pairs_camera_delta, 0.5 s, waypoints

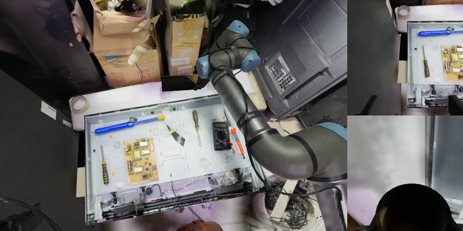R 92 -149 1009, -49 59 65, 6 76 -64, 73. L -332 204 461, -9 -4 100, 98 -17 8, 87. Camera 921, 0 -42 -91

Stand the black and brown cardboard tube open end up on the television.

R: position x=-1 y=-9 z=-33 rotation rx=+0.6 ry=-0.1 rz=-0.2 grip=-40
